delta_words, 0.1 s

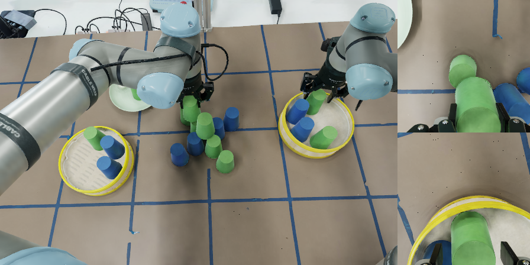R 343 719 430, 0 100 0, 97 -1 -24, 68. L -57 665 388, -1 100 1, 100 0 2, 47. Camera 813, -4 91 40, 100 5 0

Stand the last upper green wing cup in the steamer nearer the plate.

R left 1 up 25 tipaway 0 open 1 L left 11 up 19 near 7 tipaway 0 close 40
